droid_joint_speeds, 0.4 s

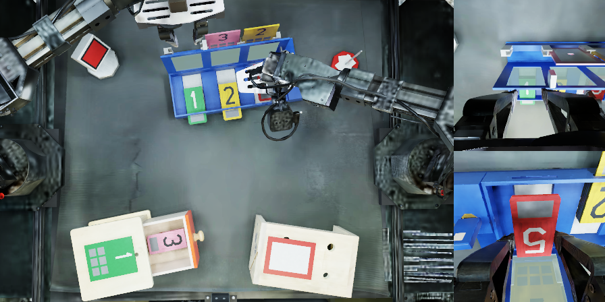R joints -26 14 16 -10 53 -118, 206 -105 58, 17 3 -99, -15 99 1, 44. L joints 35 27 -30 -6 94 -64, 248 67 177, -12 -1 -99, 15 -99 0, 29. Camera -1 1 853, 5 -2 -100, 0 -100 2

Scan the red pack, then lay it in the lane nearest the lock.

[-0.02, 0.06, 0.01, -0.01, -0.07, 0.00, 0.49, 0.00, 0.00, 0.00, 0.00, 0.00, 0.00, 0.56]
